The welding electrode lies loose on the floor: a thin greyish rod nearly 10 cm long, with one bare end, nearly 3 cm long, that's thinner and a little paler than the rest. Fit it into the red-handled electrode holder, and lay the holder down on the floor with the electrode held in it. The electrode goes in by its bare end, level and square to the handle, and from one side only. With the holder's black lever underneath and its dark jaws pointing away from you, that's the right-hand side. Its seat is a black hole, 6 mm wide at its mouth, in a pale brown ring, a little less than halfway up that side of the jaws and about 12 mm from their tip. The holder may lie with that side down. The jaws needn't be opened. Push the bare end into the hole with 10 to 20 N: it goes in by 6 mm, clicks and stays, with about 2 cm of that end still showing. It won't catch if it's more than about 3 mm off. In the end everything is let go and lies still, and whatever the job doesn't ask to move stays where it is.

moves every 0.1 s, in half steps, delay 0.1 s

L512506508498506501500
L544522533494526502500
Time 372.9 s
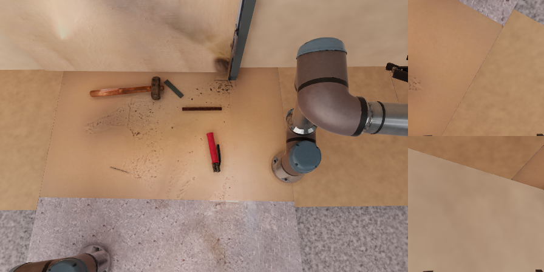C572 R669677371464552577409498459087 L331675274479588543410500456087

L596546564489554505500
L659576594482586508500
L722602610478616509500
L691586587482598508500
L730600577480616509500
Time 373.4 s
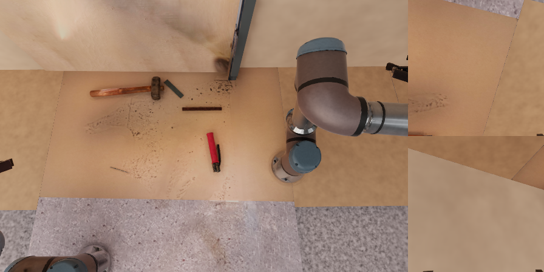C572 R669677371464552577409498459087 L348682284490590542401496486087

L763612557479630511500
L715590537484606509500
L744602517482618510500
L751604492484622509500
L700584485488596507500
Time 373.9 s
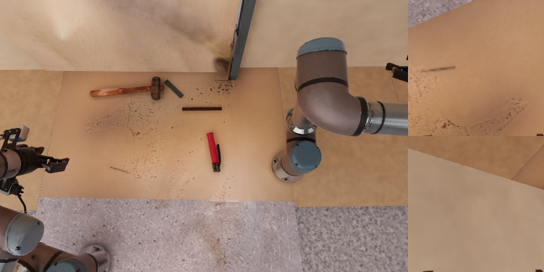C572 R669677371464552577409498459087 L386698293510594532414492551087

L699584468488598507500
L676574460490588507500
L644562461492574506500
L600544469495552504500
L561528479496532502500
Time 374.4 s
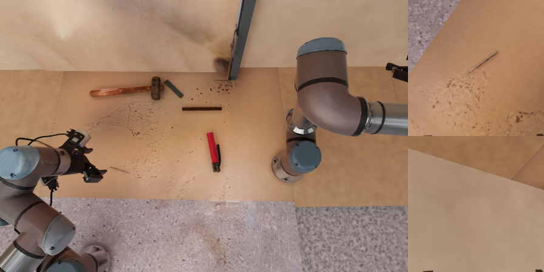C572 R669677371464552577409498459087 L413710289519596519447494584087

L532514489498516501500
L515508494500508500500
L507504497
L504502498
hold
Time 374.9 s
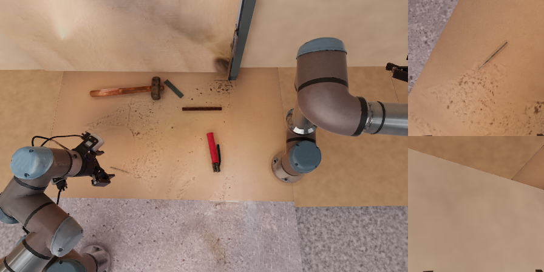C572 R669677371464552577409498459087 L416711287520596518453494588087

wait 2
L506502504501504502500
L523506512502514506500
L548512527505530511500
L584522545508548518500
L623532559510568524500
L661548569513586531500
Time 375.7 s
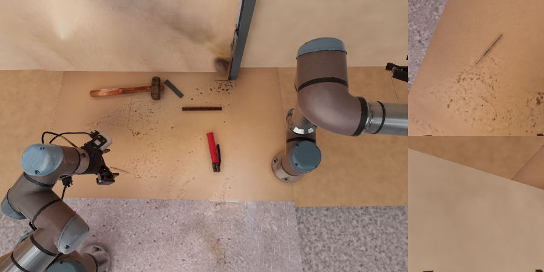C572 R669677371464552577409498459087 L423713291517597517466489594087

L697564571516602537500
L731582565518616542500
L687568547514592533500
L706582535513600536500
L725598518514606539500
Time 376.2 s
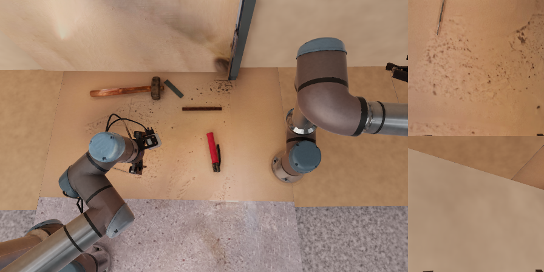C572 R669677371464552577409498459087 L450722300509598518515481597087

L753618504516618543500
L705598498513594536500
L714610482513598536500
L713620465514600538500
L721632448514604539500
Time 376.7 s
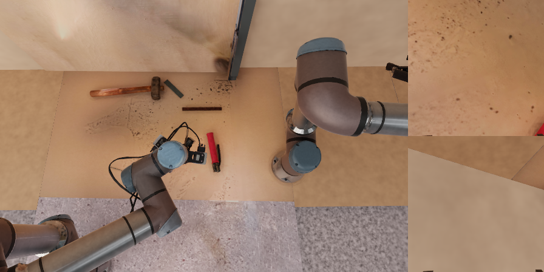C572 R669677371464552577409498459087 L482737301500597523566483573087

L672606456511582530500
L662606447511578530500
L643600444511568526500
L627592446510562524500
L600574454509548520500
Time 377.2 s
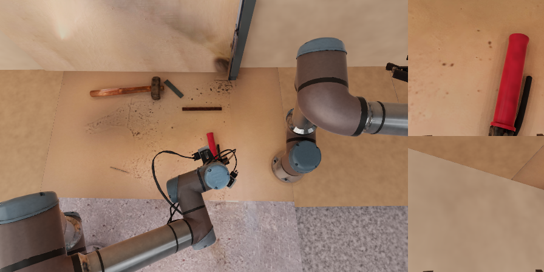C572 R669677371464552577409498459087 L512755293495595530594494533087

L567552469505534513500
L540532481503520507500
L522516491502510504500
L511508495
L506504500
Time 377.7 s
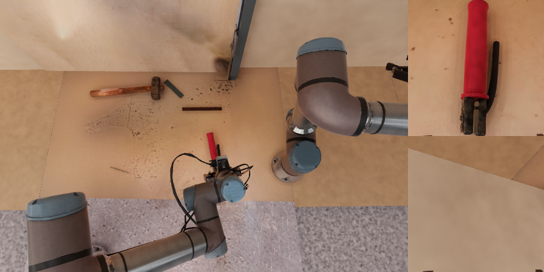C572 R669677371464552577409498459087 L520761289495594533598499519087

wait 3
L492528512
L474574531500504500500
L464596539
L465586536
L473562524
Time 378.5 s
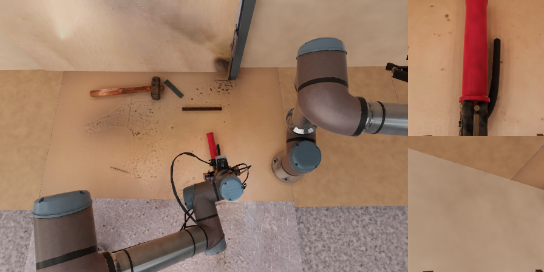C572 R669677371464552577409498459087 L518769292495594534599499517087

L482536514
L490518507
L494510502
L496506502
L496504502
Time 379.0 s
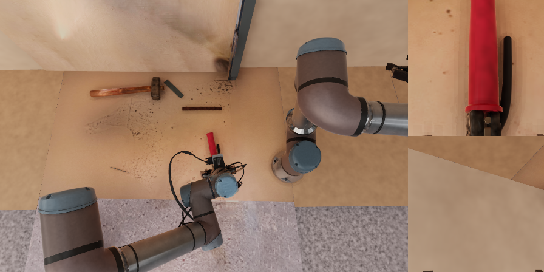C572 R669677371464552577409498459087 L516773294496594534599499517087

L496504502
L496502500
L497502499
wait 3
L500500500500500500460
L500500500500500500460
L500500500500500500460
hold
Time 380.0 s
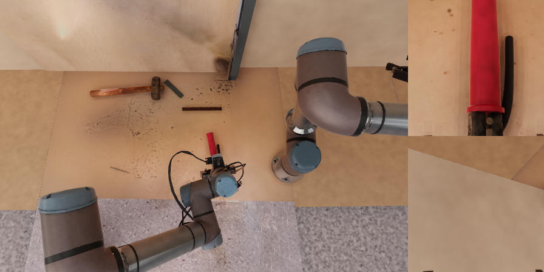C572 R669677371464552577409498459087 L516773294495594533599499517075

L500500500500500500460
L500500500500500500460
L500500500500500500460
L500500500500500500460
L500500500500500500461
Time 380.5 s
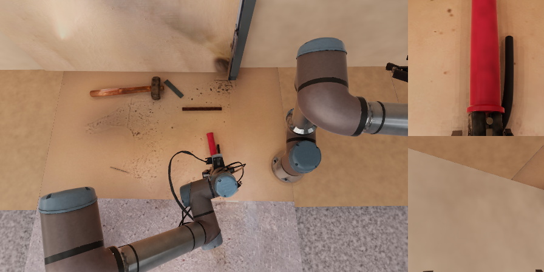C572 R669677371464552577409498459087 L516773294495594533599499517031

L500500500500500500469
L500500500500500500469
L500500500500500500469
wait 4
L500488500
L500476500
L500472500
L502462499
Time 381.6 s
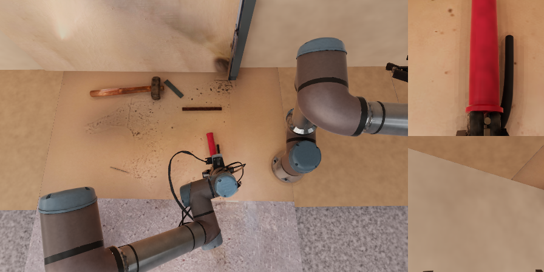C572 R669677371464552577409498459087 L515773294495594533599500517031

L503454501
L503450501
L503446501
L503446501
L503452501
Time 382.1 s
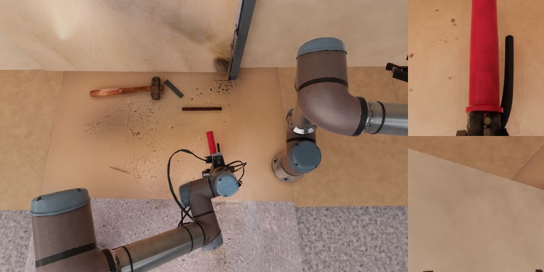C572 R669677371464552577409498459087 L515767294495594533599500517031

L503452501
L503450501
L503456501
L503466501
L503476501
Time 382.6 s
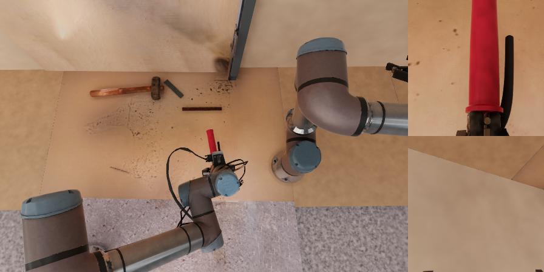C572 R669677371464552577409498459087 L515761294495594533599500517031

L503484501
L503490501
L503492501
L503496501
hold
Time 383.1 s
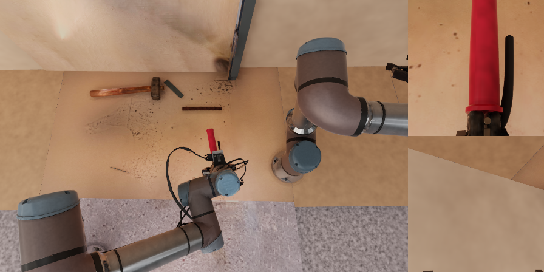C572 R669677371464552577409498459087 L516759294495594533599499517031

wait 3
L500498500501502502490
L499492503505510502490
L498480505513522505490
L496466506521534509490
L494452507530548514490
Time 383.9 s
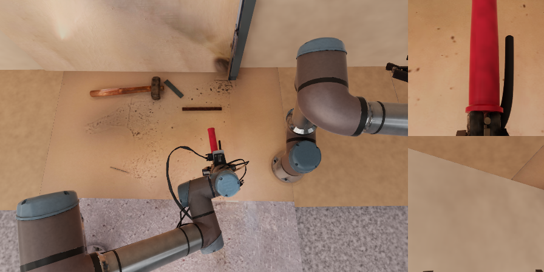C572 R669677371464552577409498459087 L516757294496593536599500511031

L492438508537558517490
L488424507544566523490
L485410506551572528490
L481398506555574533490
L475388502559574538490
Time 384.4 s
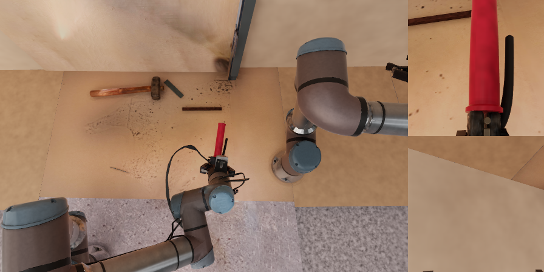C572 R669677371464552577409498459087 L515746296502583556597511480031

L471382499562572539490
L465378495563566541490
L462380492561558542490
L457384490559550542490
L456394488554542540490
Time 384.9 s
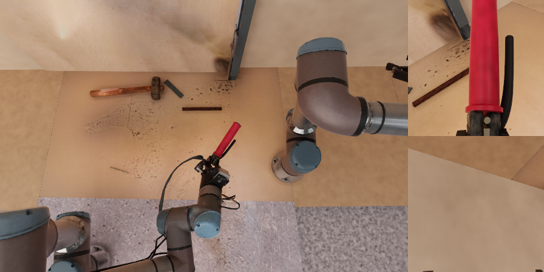C572 R669677371464552577409498459087 L510728295511563577580541456031

L459406489547534534490
L463424490538526529490
L473444492528518521490
L481466495519512514490
L490480496510506509490
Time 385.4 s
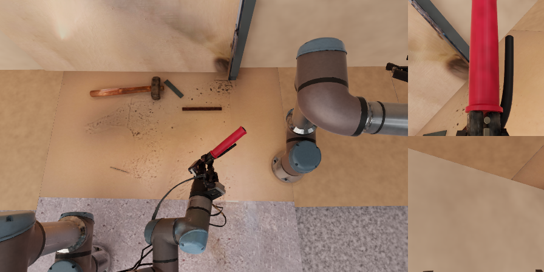C572 R669677371464552577409498459087 L506717294515548587566560455031

L494490496506504504490
L497496497
hold
hold
hold
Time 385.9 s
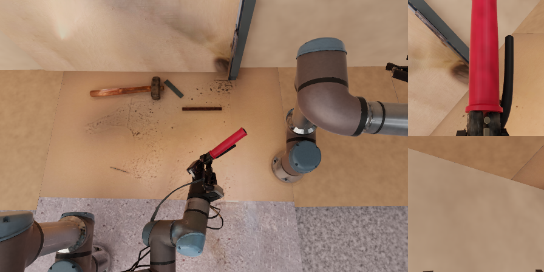C572 R669677371464552577409498459087 L505715293515545588564563456031

hold
R495502504500498500500
R478508514502488499500
R450520530504476500500
R416532548506460500500
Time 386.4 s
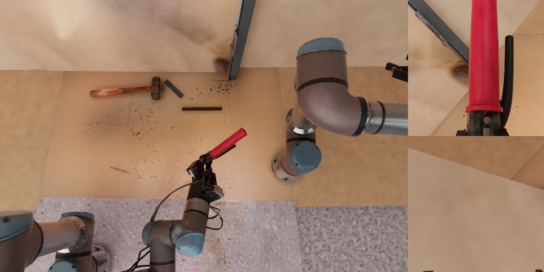C572 R668677372463552577409498458087 L504715293516545588563564456031

R377546563511442500500
R336556574515426500500
R297564575520410502500
R260570569524396505500
R306554549519418505500
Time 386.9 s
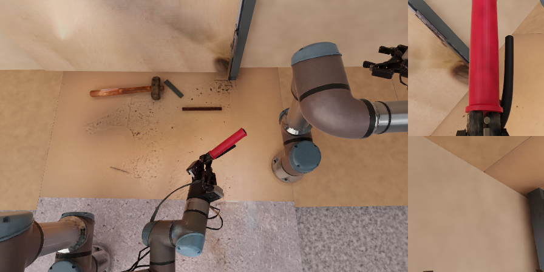C572 R645685383437547562430502428087 L504715293516545588563564456031

R284556533523410508500
R260558512527402513500
R225562490531388517500
R276548484526408515500
R261546458528402521500
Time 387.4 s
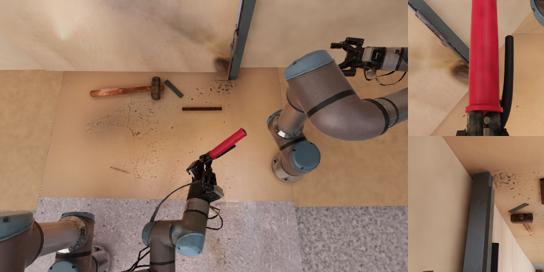C572 R613692387413538533469510405087 L504715293515545588563564456031

R252544426529396529500
R305534433523416525500
R290534404526408530500
R289530376524404537500
R282528342526394546500
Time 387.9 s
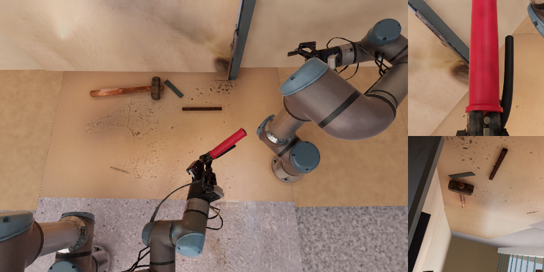C572 R576699377404523487519525405087 L504715293515545588563564456031

R331520367519416540500
R342516347516414543500
R360512333513416547500
R370508314511414552500
R385506305508414555500
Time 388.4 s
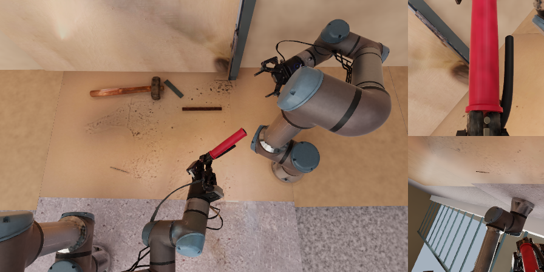C572 R549702354417506444553543426087 L504715293516545588563564456031

R407502309503420553500
R430498323499430550500
R451496347496440543500
R467496375495454535500
R480496411496466526500
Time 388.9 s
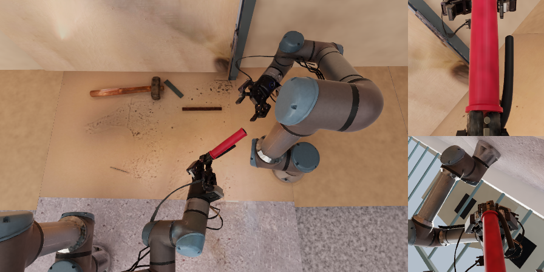C572 R537702327445489418563559449087 L504715293516545588563564456031

R489498442496478517500
R495498467498488510500
R497498484498494505500
R499498492
R500500496
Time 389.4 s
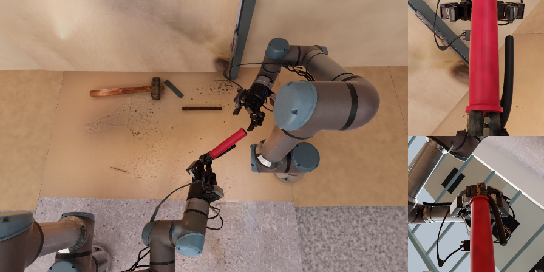C572 R535701320453484413563563454087 L504715293516545588563564456031

hold
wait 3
R485492469497500499500
R459480418495504498500
R447474390495506498500
R453476403497506497500
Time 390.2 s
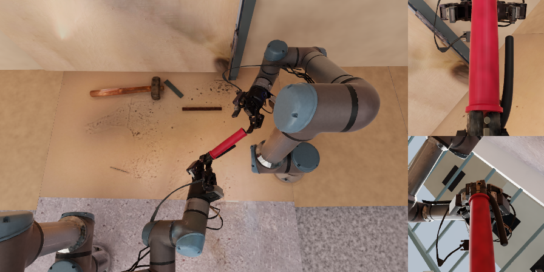C572 R533700315453482414563562453087 L504715293516545588563564456031

R467484432
R481492460
R490496481
R494498492
R498498496
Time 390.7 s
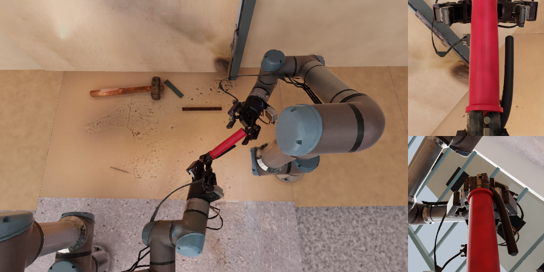C572 R529698306451482415563561451087 L504715293516545588563564456031

hold
hold
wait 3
R498500501500500500460
R498500501500500500460
R500500500500500500460
